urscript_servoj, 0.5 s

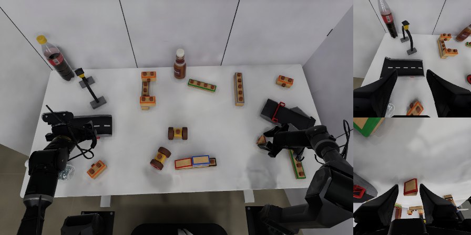R joints -30 93 -46 39 51 66, 285 -343 24, 28 41 -87, -83 55 -1, 51. L joints 5 57 -44 2 33 -3, 300 330 182, 73 6 -69, 8 -100 -1, 68. Camera 2 13 852, 43 -1 -90, -2 -100 0
servoj([-0.5235, 1.6205, -0.7966, 0.6863, 0.8984, 1.1582]) # right
rq_move(125) # right
servoj([0.0815, 0.9863, -0.7704, 0.0350, 0.5821, -0.0583]) # left
rq_move(82) # left

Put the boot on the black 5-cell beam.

servoj([-0.5147, 1.6291, -0.7925, 0.6878, 0.8957, 1.1562]) # right
rq_move(206) # right
rq_move(81) # left
